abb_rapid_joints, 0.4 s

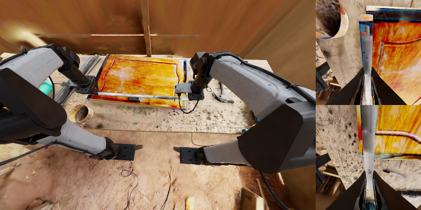R joints 11 98 77 -70 1 -78, 298 -175 115, -1 -2 -100, 100 -2 -1, 18. L joints 25 106 86 -70 0 -64, 309 375 113, 0 0 -100, 100 -2 0, 18. Camera 51 -4 568, 40 2 -92, 5 -100 0
T_ROB_R: MoveAbsJ [10.9,97.8,76.9,-69.9,0.9,-78.0], vmax, fine, tool0;
T_ROB_R: g_MoveTo 17.6;
T_ROB_L: MoveAbsJ [25.0,105.5,85.6,-70.1,-0.2,-63.9], vmax, fine, tool0;
T_ROB_L: g_MoveTo 17.7;

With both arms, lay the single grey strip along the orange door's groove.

T_ROB_R: MoveAbsJ [15.6,107.0,85.1,-69.0,0.2,-71.5], vmax, fine, tool0;
T_ROB_R: g_MoveTo 0.0;
T_ROB_L: MoveAbsJ [26.5,120.2,103.3,-73.6,0.0,-60.1], vmax, fine, tool0;
T_ROB_L: g_MoveTo 0.0;
